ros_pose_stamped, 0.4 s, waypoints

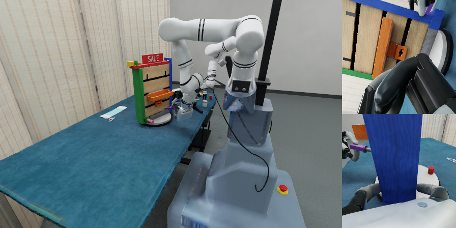R 437 -127 87, 15 96 -25, 98 -17 -5, 60, tips -4 84 135, -14 134 153, -15 87 76, -34 79 72, -51 80 66. L 336 50 122, 90 -43 1, -9 -23 -97, 12, tips 0 95 116, 21 112 147, 21 87 84, 37 78 73, 54 80 67. Camera 1 906 486, 34 -85 -40, -93 -37 -1
right_pose: {position: {x: 0.4370, y: -0.1272, z: 0.0868}, orientation: {x: -0.615, y: -0.497, z: -0.455, w: 0.410}}
right_gripper: {position: 0.0604}
right_thumb: {thumb_x: -0.0042, thumb_y: 0.0839, thumb_z: 0.1347}
right_index: {index_x: -0.0139, index_y: 0.1344, index_z: 0.1529}
right_middle: {middle_x: -0.0154, middle_y: 0.0868, middle_z: 0.0764}
right_ring: {ring_x: -0.0342, ring_y: 0.0787, ring_z: 0.0725}
right_little: {little_x: -0.0514, little_y: 0.0802, little_z: 0.0662}
left_pose: {position: {x: 0.3362, y: 0.0497, z: 0.1218}, orientation: {x: -0.447, y: 0.542, z: -0.645, w: 0.302}}
left_gripper: {position: 0.0118}
left_thumb: {thumb_x: 0.0004, thumb_y: 0.0955, thumb_z: 0.1163}
left_index: {index_x: 0.0210, index_y: 0.1120, index_z: 0.1465}
left_middle: {middle_x: 0.0212, middle_y: 0.0867, middle_z: 0.0837}
left_ring: {ring_x: 0.0370, ring_y: 0.0776, ring_z: 0.0726}
left_little: {little_x: 0.0544, little_y: 0.0803, little_z: 0.0673}

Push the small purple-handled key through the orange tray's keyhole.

right_pose: {position: {x: 0.4370, y: -0.1273, z: 0.0867}, orientation: {x: -0.614, y: -0.497, z: -0.455, w: 0.411}}
right_gripper: {position: 0.0556}
right_thumb: {thumb_x: -0.0042, thumb_y: 0.0838, thumb_z: 0.1348}
right_index: {index_x: -0.0139, index_y: 0.1343, index_z: 0.1529}
left_pose: {position: {x: 0.3430, y: 0.0420, z: 0.1159}, orientation: {x: -0.313, y: 0.556, z: -0.681, w: 0.359}}
left_gripper: {position: 0.0000}
left_thumb: {thumb_x: 0.0004, thumb_y: 0.0954, thumb_z: 0.1165}
left_ring: {ring_x: 0.0370, ring_y: 0.0777, ring_z: 0.0725}
